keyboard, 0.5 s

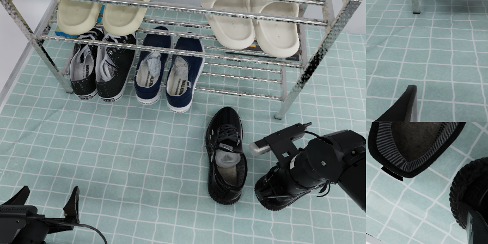R 198 571 139, -8 100 2, 91 7 41, 18. L -287 578 129, -1 40 92, 100 4 -1, 100. Camera 690, 0 89 46, 100 0 0

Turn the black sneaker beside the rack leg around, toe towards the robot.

R> d2 f1 w24 e20 x18
